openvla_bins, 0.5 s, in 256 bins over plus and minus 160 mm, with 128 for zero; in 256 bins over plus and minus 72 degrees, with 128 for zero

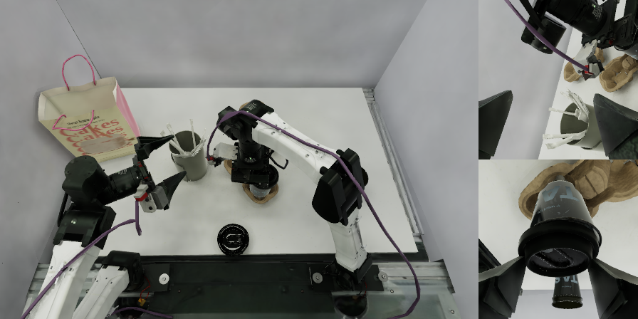R 72 39 816, 6 53 84, 7 -84 53, 73. L -152 -5 647, 89 -37 28, 23 87 43, 94. Camera 854, 1 -52 -86

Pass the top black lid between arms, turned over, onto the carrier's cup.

127 129 128 128 128 128 191 128 128 128 128 128 128 254
